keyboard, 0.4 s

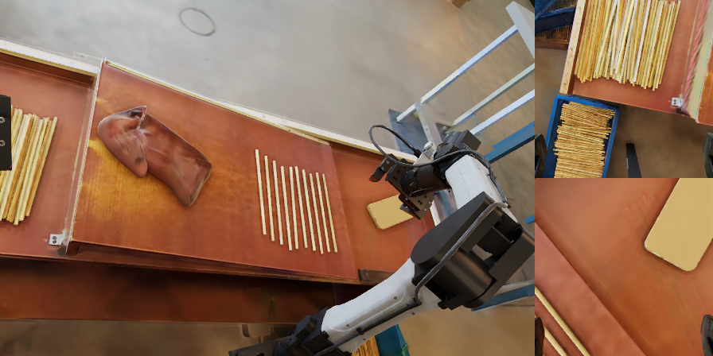R 630 587 482, 17 93 34, 84 4 -53, 98. L -146 414 233, -11 90 42, 96 -2 29, 98. Camera 728, 39 75 54, 88 -47 0

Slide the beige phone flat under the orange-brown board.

R> d37 f23 w14 k1 e7
